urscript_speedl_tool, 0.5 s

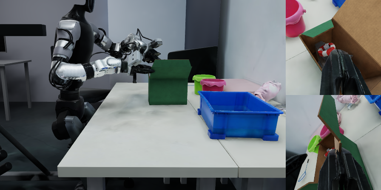R 38 112 1039, 97 13 21, 3 76 -65, 4. L 92 103 1156, 72 53 -45, -54 1 -84, 0. Camera 272, 0 20 98, 100 0 0

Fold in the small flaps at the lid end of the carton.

speedl(in_tool([0.000, 0.000, 0.000, 0.00, 0.00, 0.00]), a=5) # right
rq_move(245) # right
speedl(in_tool([-0.039, 0.081, -0.100, -0.27, 0.15, 0.14]), a=5) # left
rq_move(255) # left
